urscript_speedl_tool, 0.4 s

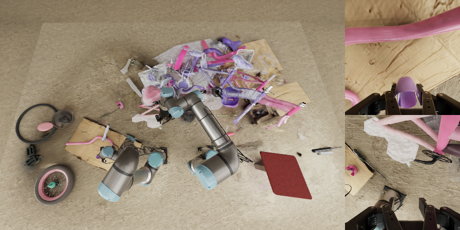R -51 960 195, -9 91 -40, 90 25 36, 54. L -628 1194 -83, -55 82 -17, 29 0 -96, 44. Camera 1248, 2 97 25, 100 -2 0

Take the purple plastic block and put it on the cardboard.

speedl(in_tool([0.000, 0.000, 0.000, 0.00, 0.00, 0.00]), a=5) # right
rq_move(98) # right
speedl(in_tool([0.015, 0.000, 0.022, 0.00, 0.00, 0.00]), a=5) # left
rq_move(243) # left
